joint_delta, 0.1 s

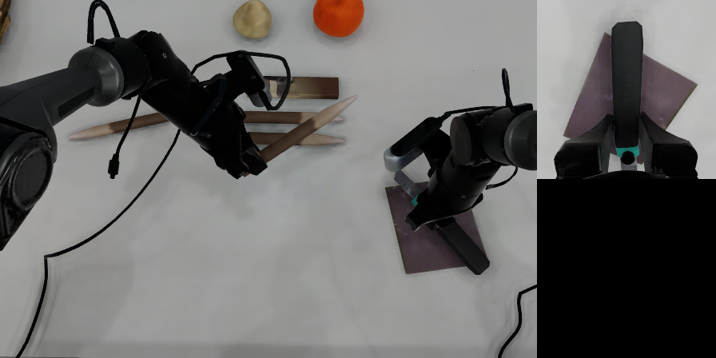R joints 11 120 -57 4 36 -24, 299 -202 31, -5 2 -100, -61 79 5, 26. L joints -20 124 -78 -41 53 70, 343 57 104, -11 -54 -83, 87 36 -35, 17. Camera -12 14 861, 40 3 -92, 3 -100 -1

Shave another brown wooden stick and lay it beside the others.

R505518513498467499474 L479526465600468512483
